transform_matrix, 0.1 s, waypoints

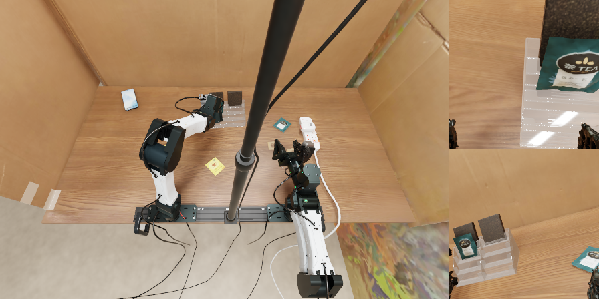R 242 -220 202, 99 15 -3, 13 -93 -35, 86. L 457 114 120, 73 10 -68, 13 -99 1, 79. Camera -170 41 899, 48 -1 -88, -1 -100 1
right matrix: 0.080 0.132 0.988 0.242 -0.341 -0.928 0.151 -0.220 0.937 -0.349 -0.029 0.202; gripper: 0.086
left matrix: 0.674 0.135 0.726 0.457 0.096 -0.991 0.095 0.114 0.733 0.005 -0.681 0.120; gripper: 0.079

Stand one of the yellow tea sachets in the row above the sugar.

right matrix: 0.078 0.132 0.988 0.242 -0.340 -0.928 0.151 -0.220 0.937 -0.348 -0.028 0.203
left matrix: 0.697 0.715 0.054 0.366 0.712 -0.680 -0.177 0.279 -0.090 0.162 -0.983 0.123
